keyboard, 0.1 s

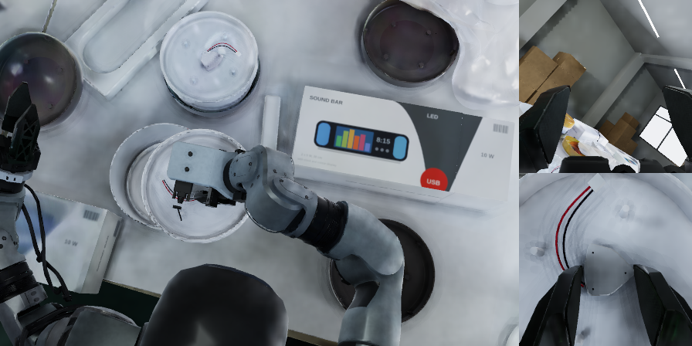R -84 805 161, -55 83 9, 20 3 98, 36. L -303 697 248, 39 -53 75, 45 -61 -66, 69. Camera 978, 0 98 21, 100 0 0

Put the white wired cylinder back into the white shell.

R> a12 w3 x12
